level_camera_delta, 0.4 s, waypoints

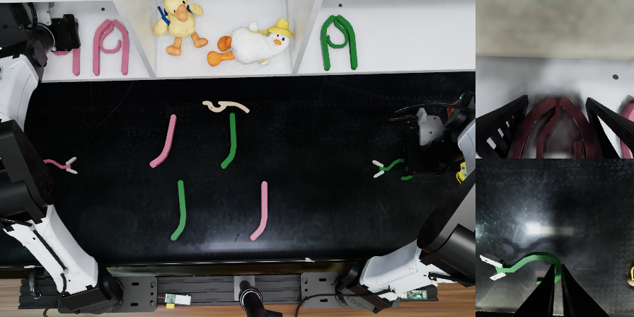R 399 857 194, -2 100 -4, 100 2 2, 7. L -383 780 497, -2 67 74, 100 -1 3, 73. Camera 891, 1 97 24, 100 -1 0

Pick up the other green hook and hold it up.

R450487517503536497493 L500502497500500500499
